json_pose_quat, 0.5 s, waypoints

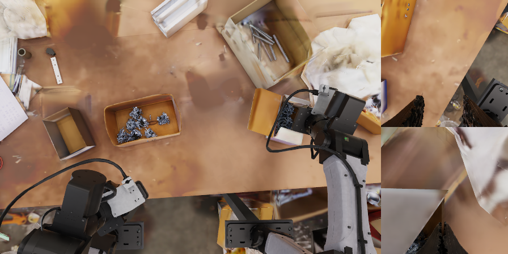R 361 -346 81, 34 -11 -93, -26 -97 2, 2. L 166 154 202, 14 -20 -97, -87 -50 -2, 36. Camera 298 2 857, 4 -3 -100, -1 -100 3
{"right": {"position": [0.361, -0.346, 0.081], "rotation": [0.034, 0.975, -0.125, 0.181], "gripper": 0.002}, "left": {"position": [0.166, 0.154, 0.202], "rotation": [0.053, 0.859, -0.497, 0.113], "gripper": 0.036}}

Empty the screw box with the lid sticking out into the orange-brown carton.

{"right": {"position": [0.367, -0.343, 0.106], "rotation": [0.023, 0.971, -0.119, 0.205], "gripper": 0.000}, "left": {"position": [0.111, 0.123, 0.207], "rotation": [0.095, 0.847, -0.495, 0.167]}}
